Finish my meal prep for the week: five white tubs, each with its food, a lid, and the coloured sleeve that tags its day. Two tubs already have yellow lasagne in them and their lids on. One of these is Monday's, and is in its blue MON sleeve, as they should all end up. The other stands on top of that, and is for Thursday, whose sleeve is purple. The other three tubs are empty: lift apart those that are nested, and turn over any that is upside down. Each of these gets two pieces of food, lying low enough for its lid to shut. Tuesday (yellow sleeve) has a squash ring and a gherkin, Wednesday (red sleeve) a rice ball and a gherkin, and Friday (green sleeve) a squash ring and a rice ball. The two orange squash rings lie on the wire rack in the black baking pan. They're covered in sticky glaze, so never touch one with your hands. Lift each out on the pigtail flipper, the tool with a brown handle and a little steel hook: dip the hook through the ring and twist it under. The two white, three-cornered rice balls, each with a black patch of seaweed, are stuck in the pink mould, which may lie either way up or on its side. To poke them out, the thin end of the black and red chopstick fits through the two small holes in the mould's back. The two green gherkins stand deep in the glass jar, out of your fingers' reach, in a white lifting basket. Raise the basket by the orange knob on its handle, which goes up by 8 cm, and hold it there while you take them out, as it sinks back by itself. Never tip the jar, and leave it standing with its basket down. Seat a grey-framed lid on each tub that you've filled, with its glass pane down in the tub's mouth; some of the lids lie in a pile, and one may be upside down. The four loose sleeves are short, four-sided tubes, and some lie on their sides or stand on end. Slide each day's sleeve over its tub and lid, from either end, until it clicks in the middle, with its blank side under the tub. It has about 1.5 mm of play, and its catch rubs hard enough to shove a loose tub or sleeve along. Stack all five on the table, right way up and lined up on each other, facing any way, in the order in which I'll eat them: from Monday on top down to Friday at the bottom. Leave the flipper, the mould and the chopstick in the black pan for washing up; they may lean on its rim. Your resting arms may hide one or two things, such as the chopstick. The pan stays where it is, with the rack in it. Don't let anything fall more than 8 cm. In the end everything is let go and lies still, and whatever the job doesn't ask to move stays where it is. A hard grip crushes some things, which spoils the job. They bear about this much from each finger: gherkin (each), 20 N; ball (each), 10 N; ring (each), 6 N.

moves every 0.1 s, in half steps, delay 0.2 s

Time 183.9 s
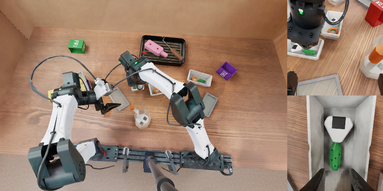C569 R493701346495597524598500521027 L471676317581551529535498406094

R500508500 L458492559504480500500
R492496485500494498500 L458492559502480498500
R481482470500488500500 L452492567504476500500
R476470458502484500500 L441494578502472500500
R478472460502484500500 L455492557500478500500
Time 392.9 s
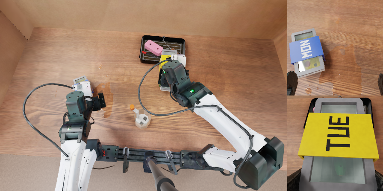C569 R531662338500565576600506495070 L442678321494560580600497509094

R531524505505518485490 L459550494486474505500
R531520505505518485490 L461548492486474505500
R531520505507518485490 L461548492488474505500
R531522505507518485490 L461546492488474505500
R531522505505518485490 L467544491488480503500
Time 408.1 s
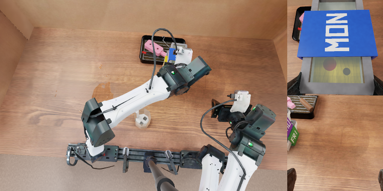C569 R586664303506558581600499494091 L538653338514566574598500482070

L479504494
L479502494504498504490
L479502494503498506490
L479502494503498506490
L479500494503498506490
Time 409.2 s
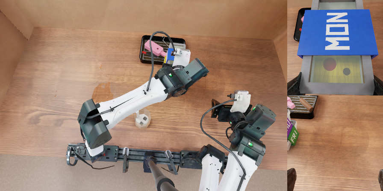C569 R586664303506558581600499494091 L536654338513565575599500483070

hold
hold
hold
L500500498500500500523
L500498498500500500523
L500500500500500500518
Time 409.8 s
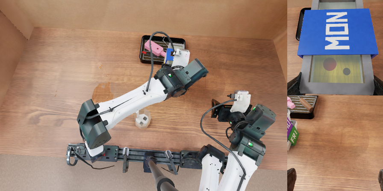C569 R586664303506558581600499494091 L535654338512565575599501483073

L504498500
L506498499
L506498499
L508488495
L509478491
L510460483
L512442481503502492500
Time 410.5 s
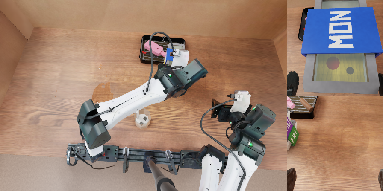C569 R586664303506558581600499494091 L534654337510566575599504484091

L510434481503502492500
L506430477503500494500
L488420463503498492500
L473422448505498491500
L456446442503498492500
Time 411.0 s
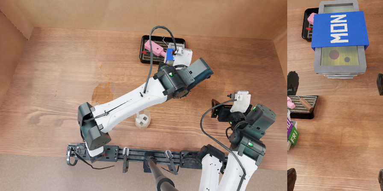C569 R586664303506558581600499494091 L533644331511566574598504482091

L448458447505496487500
L443482451503496494500
L461504470
L476522476
L480530480
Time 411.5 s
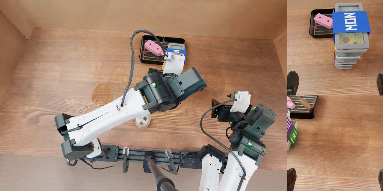C569 R586664303506558581600499494091 L523635319515564575598499481091

L482528480
L484518483
L487512489
L491512491
L493514491
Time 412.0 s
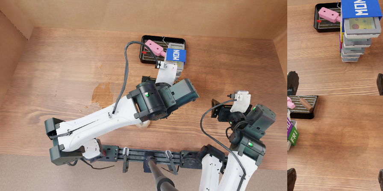C569 R586664303506558581600499494091 L518639315513565575598502482091

L495514490
L495514492
L497510494
L500508496
L502506500
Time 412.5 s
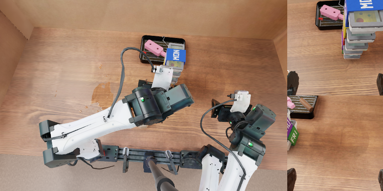C569 R586664303506558581600499494091 L516641313513565575598501482091

L504506502
L504506502
L506504501
L506504501
L506504501
L504504502
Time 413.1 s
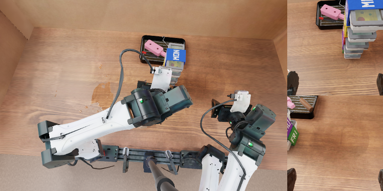C569 R586664303506558581600499494091 L515641312513565575598501482091

L504506502
L504506502
L502506502
L502506500
L502506500
L502506500
L502506500
L502504500
hold
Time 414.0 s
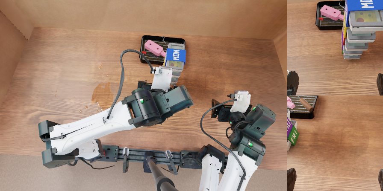C569 R586664303506558581600499494091 L516641313513564575598501482091

hold
hold
hold
hold
hold
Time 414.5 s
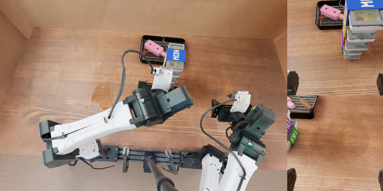C569 R586664303506558581600499494091 L516642313513564575598501482091

hold
hold
hold
hold
hold
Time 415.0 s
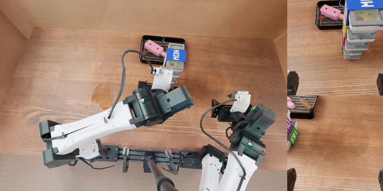C569 R586664303506558581600499494091 L516642313513564575598501482091

done
